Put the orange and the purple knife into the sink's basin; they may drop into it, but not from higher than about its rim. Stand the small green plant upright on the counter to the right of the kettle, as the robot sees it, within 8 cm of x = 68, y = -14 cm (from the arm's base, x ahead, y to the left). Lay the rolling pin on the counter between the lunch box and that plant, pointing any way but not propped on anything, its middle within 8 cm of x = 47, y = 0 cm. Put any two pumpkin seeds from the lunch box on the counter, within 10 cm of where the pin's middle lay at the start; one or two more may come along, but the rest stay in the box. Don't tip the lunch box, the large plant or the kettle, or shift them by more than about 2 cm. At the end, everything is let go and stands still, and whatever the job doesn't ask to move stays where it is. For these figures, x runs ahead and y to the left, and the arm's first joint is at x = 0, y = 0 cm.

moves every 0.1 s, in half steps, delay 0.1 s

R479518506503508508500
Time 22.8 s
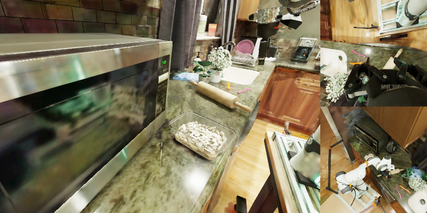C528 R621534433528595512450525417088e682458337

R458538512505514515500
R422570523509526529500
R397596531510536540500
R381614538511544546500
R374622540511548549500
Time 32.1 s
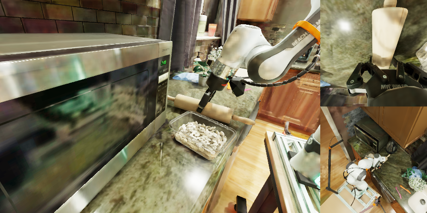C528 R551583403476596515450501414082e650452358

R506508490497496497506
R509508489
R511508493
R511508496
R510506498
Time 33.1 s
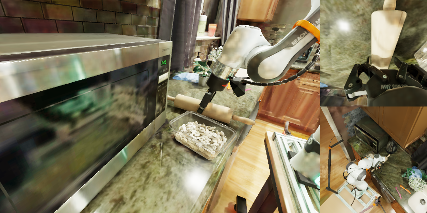C528 R552585402477596513451500413088e652452357

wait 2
R507468498
R514438493
R520398483
R522368471
R501384428495494493481
R481412387490488481481
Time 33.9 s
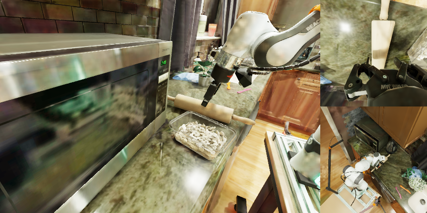C528 R555570398479597512452501413085e661452353

R455456349485482469465
R434488334483480462476
R423514340488486468473
R417532353490494475484
R425540384495500485486
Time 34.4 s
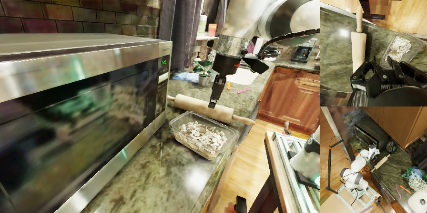C528 R548564368495600502464500407038e662453352

R437540410498504490500
R456528450500506494500
R467516477500508497500
R475508495501508498500
R479504500500508500500
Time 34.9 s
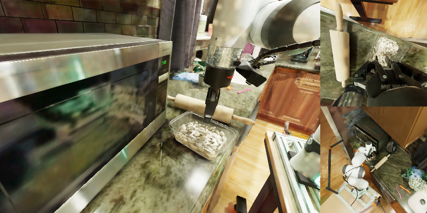C528 R543568357499600500466500406034e652452352

R482504500500506500500
R483504501500506500500
R486506501
R489506501
R493504502
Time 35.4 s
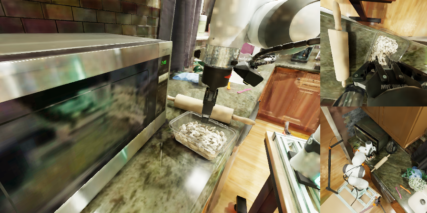C528 R541568356499600500463500407034e650452352

R496502502
hold
hold
hold
hold
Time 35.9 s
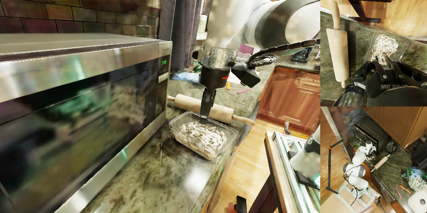C528 R540569356500600500463500407034e648452353

R504518498
R505538497502496501500
R507552495
R510560495
R508552499
R509542502
R507532504
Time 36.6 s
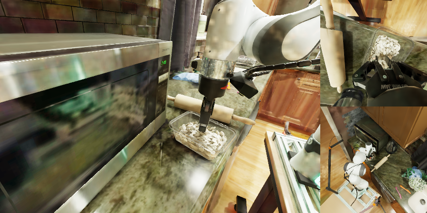C528 R541577355500600500464500407034e645453353

R505528504
R505522504
R505516504
R506510505
R506508505
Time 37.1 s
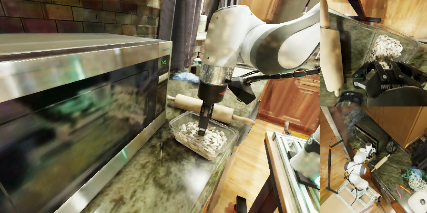C528 R540580355500600499464499407034e643453353

R506506505503496500466
R506506505503496500466
R505504504502498501469
R503502503502498501480
R503502503500498500481
